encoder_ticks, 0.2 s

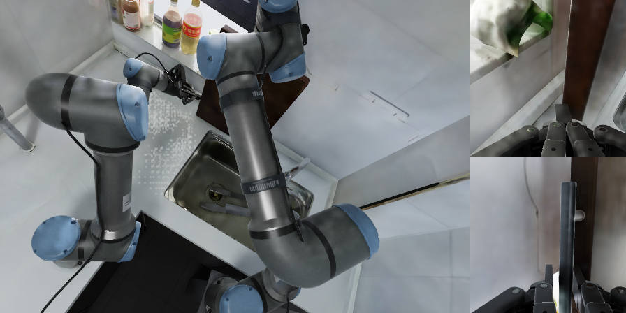R joints -50 -105 -57 -82 63 132, 683 -28 716, 59 -10 -80, -79 12 -60, 19. L joints -71 -123 -107 -22 31 68, 704 137 314, 42 -76 -50, -87 -49 0, 0. Camera 4 0 1210, 48 -11 -87, 31 -91 28
1483,849,1399,1117,2761,3548,19,1238,651,831,1795,2402,2826,0

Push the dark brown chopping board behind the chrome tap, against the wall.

1472,864,1380,1128,2766,3535,19,1222,648,826,1824,2407,2800,0
